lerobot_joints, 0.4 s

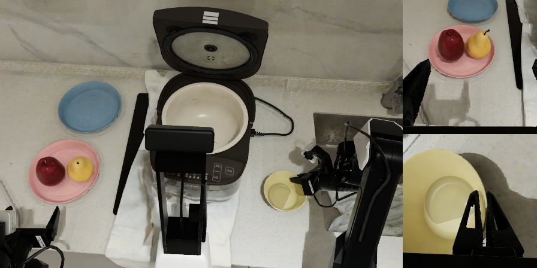R joints -14 113 -35 -18 47 -44, 313 -297 36, 30 62 -73, 65 -69 -32, 6. L joints 1 0 0 1 1 -2, 137 339 214, 94 3 -33, 4 -100 2, 101. Camera -104 -43 978, 51 2 -86, 4 -100 0
{"right_j1.pos": -14.2, "right_j2.pos": 112.6, "right_j3.pos": -35.3, "right_j4.pos": -17.9, "right_j5.pos": 47.1, "right_j6.pos": -43.9, "right_grip.pos": 6, "left_j1.pos": 1.3, "left_j2.pos": -0.1, "left_j3.pos": -0.1, "left_j4.pos": 1.1, "left_j5.pos": 1.4, "left_j6.pos": -1.5, "left_grip.pos": 100}

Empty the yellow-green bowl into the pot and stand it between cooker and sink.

{"right_j1.pos": -14.2, "right_j2.pos": 113.7, "right_j3.pos": -34.9, "right_j4.pos": -18.8, "right_j5.pos": 47.5, "right_j6.pos": -42.9, "right_grip.pos": 38, "left_j1.pos": 1.3, "left_j2.pos": -0.1, "left_j3.pos": -0.1, "left_j4.pos": 1.1, "left_j5.pos": 1.4, "left_j6.pos": -1.5, "left_grip.pos": 100}
